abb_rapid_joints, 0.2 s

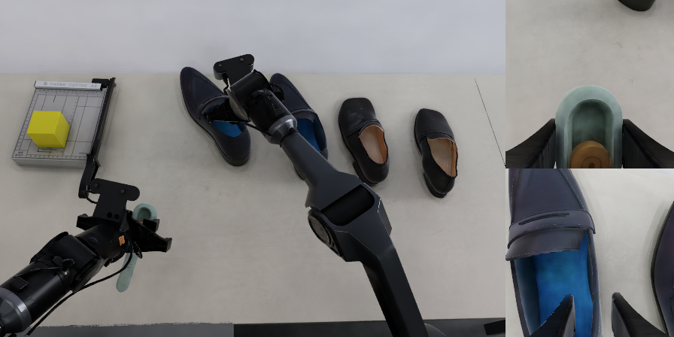R joints 34 142 -136 -11 62 18, 524 -18 124, 47 10 -88, 29 -96 4, 27. L joints -28 67 -31 14 22 -23, 258 173 145, 55 -21 -81, -31 -95 4, 42. Camera -11 3 859, 47 -5 -88, -4 -100 4
T_ROB_R: MoveAbsJ [34.4,141.7,-136.1,-10.7,61.6,17.5], vmax, fine, tool0;
T_ROB_R: g_MoveTo 26.6;
T_ROB_L: MoveAbsJ [-28.4,67.3,-31.0,14.1,22.1,-23.3], vmax, fine, tool0;
T_ROB_L: g_MoveTo 42.4;

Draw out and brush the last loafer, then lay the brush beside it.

T_ROB_R: MoveAbsJ [34.6,142.2,-136.3,-11.3,61.8,17.7], vmax, fine, tool0;
T_ROB_R: g_MoveTo 27.5;
T_ROB_L: g_MoveTo 0.1;
